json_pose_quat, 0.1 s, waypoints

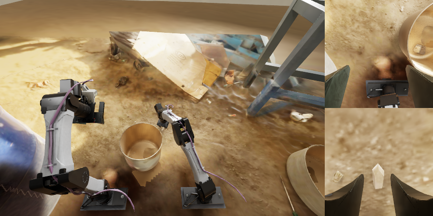R 502 -55 -2, 33 -13 -94, -39 -92 -1, 41. L 278 305 388, 49 0 -87, -1 -100 0, 87. Camera -104 -23 923, 66 -2 -75, -1 -100 2
{"right": {"position": [0.502, -0.055, -0.002], "rotation": [0.032, 0.963, -0.199, 0.176], "gripper": 0.041}, "left": {"position": [0.278, 0.305, 0.388], "rotation": [0.000, 0.967, -0.004, 0.254], "gripper": 0.087}}

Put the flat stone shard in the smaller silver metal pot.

{"right": {"position": [0.500, -0.055, -0.010], "rotation": [0.028, 0.963, -0.200, 0.176], "gripper": 0.040}, "left": {"position": [0.278, 0.305, 0.389], "rotation": [0.000, 0.967, -0.004, 0.255]}}
